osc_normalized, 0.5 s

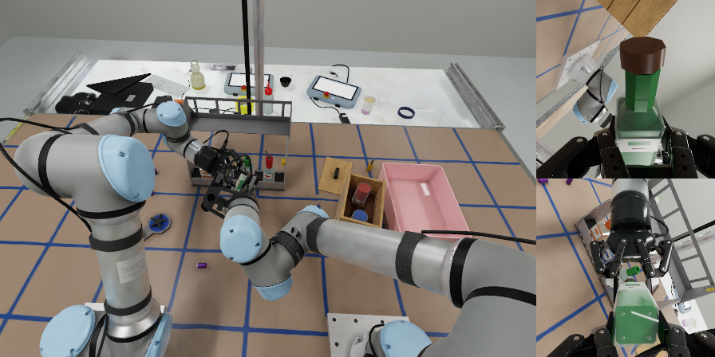R 375 13 296, 81 7 -58, 56 -40 73, 47. L 427 22 260, -54 -84 -6, 55 -40 73, 47. Camera -110 -63 949, 63 1 -78, 4 -100 1

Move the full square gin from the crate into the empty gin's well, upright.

[0.000, 0.001, 0.002, 0.000, 0.000, 0.000, -0.45, 0.000, 0.006, 0.001, 0.000, 0.000, -0.015, 0.84]
